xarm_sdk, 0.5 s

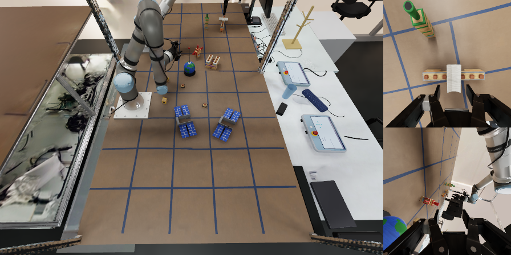R 342 49 191, 43 88 -20, -14 29 95, 55. L 767 680 135, 1 0 -100, 20 98 0, 60. Camera 434 -1131 991, -1 49 -87, 100 -1 -1
right.set_servo_cartesian([341.7, 48.6, 191.4, 102.1, 14.5, 156.8])
right.set_gripper_position(535)
left.set_servo_cartesian([766.8, 679.8, 134.8, 179.8, 0.3, 168.5])
left.set_gripper_position(578)

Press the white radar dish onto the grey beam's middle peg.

right.set_servo_cartesian([341.7, 48.5, 191.4, 102.1, 14.5, 156.8])
left.set_servo_cartesian([766.4, 685.3, 118.8, 180.0, 0.0, 168.5])
